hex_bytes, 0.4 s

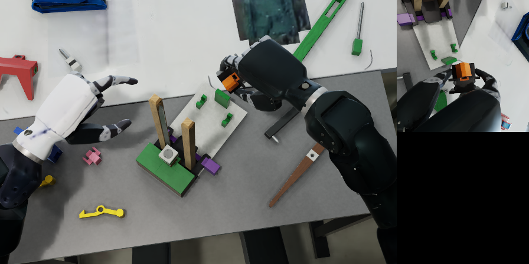R 56 886 345, -45 86 24, -52 -47 71, 39, tips 20 88 174, 22 146 191, 2 93 123, -16 98 125, -34 101 121. L -111 815 276, 87 46 18, 20 -66 73, 62, tips 12 81 171, 13 159 182, 20 94 118, 37 92 111, 53 94 119. Camera 1018, 0 96 27, 100 0 0

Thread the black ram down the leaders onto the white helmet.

831A126F46087595FCFFF8008008008008008008008008008008008008008008007DBAFA85B9EB9AE9743E6800800800800800800800800800800800800800800800
